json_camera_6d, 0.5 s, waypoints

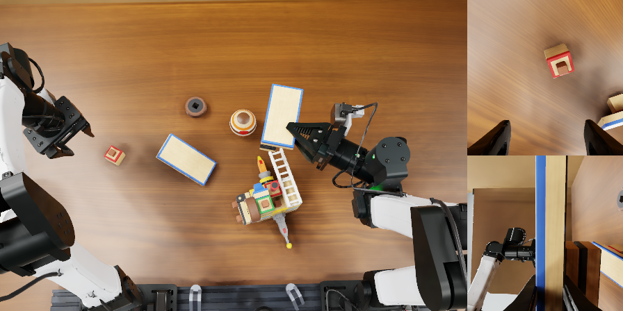R 115 -51 775, -88 -45 16, 1 32 95, 16. L -316 -28 808, 21 34 92, 73 -68 8, 52. Camera 903, 0 -31 -95
{"right": {"position": [0.115, -0.051, 0.775], "rotation": [0.480, -0.832, 0.277, 0.010, 0.321, 0.947], "gripper": 0.016}, "left": {"position": [-0.316, -0.028, 0.808], "rotation": [-0.653, -0.650, 0.389, 0.727, -0.682, 0.082], "gripper": 0.052}}

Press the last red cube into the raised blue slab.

{"right": {"position": [0.115, -0.051, 0.774], "rotation": [0.480, -0.832, 0.278, 0.010, 0.322, 0.947], "gripper": 0.005}, "left": {"position": [-0.308, -0.033, 0.877], "rotation": [-0.761, -0.249, 0.600, 0.484, -0.833, 0.268], "gripper": 0.054}}
